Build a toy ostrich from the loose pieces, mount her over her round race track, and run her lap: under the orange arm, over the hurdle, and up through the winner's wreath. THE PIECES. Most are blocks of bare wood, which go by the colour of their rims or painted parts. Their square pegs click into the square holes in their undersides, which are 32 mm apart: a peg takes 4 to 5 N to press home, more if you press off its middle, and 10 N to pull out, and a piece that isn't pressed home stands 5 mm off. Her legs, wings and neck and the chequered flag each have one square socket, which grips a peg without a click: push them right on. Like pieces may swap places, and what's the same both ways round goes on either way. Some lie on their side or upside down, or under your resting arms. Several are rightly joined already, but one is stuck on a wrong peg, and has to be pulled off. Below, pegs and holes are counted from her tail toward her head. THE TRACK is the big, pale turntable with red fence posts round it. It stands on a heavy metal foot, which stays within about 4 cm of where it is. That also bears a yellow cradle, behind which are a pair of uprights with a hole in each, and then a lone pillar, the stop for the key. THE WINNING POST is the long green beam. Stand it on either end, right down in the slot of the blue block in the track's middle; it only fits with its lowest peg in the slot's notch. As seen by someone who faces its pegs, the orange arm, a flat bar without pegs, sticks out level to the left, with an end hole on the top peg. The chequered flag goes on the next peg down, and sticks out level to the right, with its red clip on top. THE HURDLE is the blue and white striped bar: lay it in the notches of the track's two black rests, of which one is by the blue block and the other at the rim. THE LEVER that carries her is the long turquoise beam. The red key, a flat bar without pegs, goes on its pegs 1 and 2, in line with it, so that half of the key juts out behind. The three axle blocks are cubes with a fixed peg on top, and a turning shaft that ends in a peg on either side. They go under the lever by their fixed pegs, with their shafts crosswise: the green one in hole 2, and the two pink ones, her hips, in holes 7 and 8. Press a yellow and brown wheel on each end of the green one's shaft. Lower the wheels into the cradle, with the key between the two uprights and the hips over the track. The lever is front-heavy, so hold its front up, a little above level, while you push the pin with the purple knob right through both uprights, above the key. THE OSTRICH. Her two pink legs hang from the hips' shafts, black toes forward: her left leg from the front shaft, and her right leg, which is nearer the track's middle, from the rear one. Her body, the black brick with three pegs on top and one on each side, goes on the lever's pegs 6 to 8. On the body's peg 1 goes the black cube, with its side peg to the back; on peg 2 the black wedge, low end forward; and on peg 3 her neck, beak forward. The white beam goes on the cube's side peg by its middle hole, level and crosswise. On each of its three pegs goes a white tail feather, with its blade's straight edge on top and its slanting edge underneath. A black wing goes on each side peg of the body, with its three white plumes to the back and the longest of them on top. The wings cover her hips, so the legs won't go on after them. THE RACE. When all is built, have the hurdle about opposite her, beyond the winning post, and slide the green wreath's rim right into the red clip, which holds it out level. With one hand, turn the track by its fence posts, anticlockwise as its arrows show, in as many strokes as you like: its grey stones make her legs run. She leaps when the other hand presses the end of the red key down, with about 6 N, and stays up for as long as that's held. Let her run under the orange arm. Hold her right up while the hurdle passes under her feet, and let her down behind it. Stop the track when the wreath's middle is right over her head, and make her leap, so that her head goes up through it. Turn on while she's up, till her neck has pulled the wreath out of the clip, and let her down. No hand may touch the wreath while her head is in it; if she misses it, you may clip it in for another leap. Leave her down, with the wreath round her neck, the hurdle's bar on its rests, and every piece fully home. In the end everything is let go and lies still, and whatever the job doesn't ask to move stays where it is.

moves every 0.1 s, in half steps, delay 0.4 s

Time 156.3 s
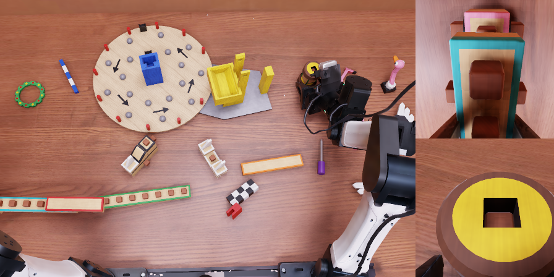C571 R575713371472551582595500532062 L382702285504600498502502600031

hold
R502498499
R502500499
R500502500
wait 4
R504496500
R509490501
R507490502
R505488502
R506484504
R504484505
R504484505
R504484505
